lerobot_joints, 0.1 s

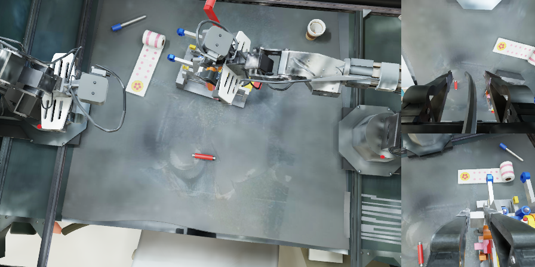R joints -9 0 13 -8 26 12, 83 44 231, 16 75 -65, 97 -23 -2, 18. L joints -15 -41 31 4 86 -16, -31 289 248, 1 -24 -97, 100 1 1, 47. Camera -196 22 919, 19 1 -98, 9 -100 1
{"right_j1.pos": -8.7, "right_j2.pos": 0.3, "right_j3.pos": 12.8, "right_j4.pos": -8.2, "right_j5.pos": 26.4, "right_j6.pos": 11.9, "right_grip.pos": 30, "left_j1.pos": -14.7, "left_j2.pos": -41.3, "left_j3.pos": 31.0, "left_j4.pos": 4.3, "left_j5.pos": 86.5, "left_j6.pos": -16.0, "left_grip.pos": 80}

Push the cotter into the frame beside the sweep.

{"right_j1.pos": -8.7, "right_j2.pos": 0.1, "right_j3.pos": 14.4, "right_j4.pos": -8.7, "right_j5.pos": 24.7, "right_j6.pos": 12.3, "right_grip.pos": 22, "left_j1.pos": -14.8, "left_j2.pos": -39.4, "left_j3.pos": 30.3, "left_j4.pos": 3.8, "left_j5.pos": 86.1, "left_j6.pos": -16.4, "left_grip.pos": 81}
